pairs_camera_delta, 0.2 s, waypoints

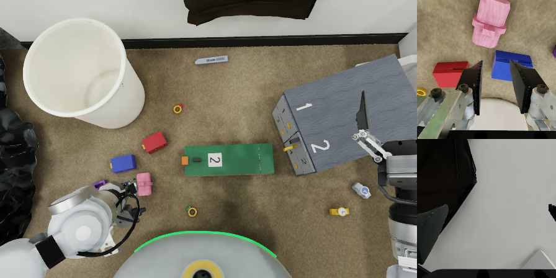R 277 -77 388, -11 -99 2, 75 -9 -66, 100. L -219 123 758, 1 -11 99, -93 36 5, 31. Camera 860, -7 -19 -98

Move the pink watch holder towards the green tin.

L: position x=+11 y=+10 z=-2 rotation rx=+2.5 ry=-0.3 rz=+10.9 grip=+1
